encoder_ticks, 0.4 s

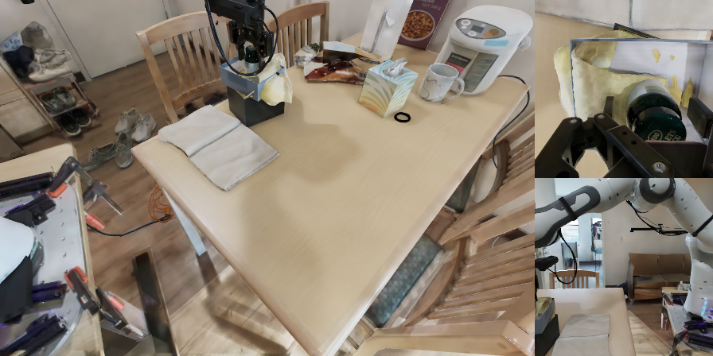R joints 15 44 6 -78 -5 121 3, 687 243 179, -2 -1 -100, -34 94 0, 75. Camera 349 -429 562, 32 54 -78, 86 -50 0
2215,2553,2120,1158,1987,3428,2084,75

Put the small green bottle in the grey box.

2211,2472,2126,1151,1995,3354,2080,80
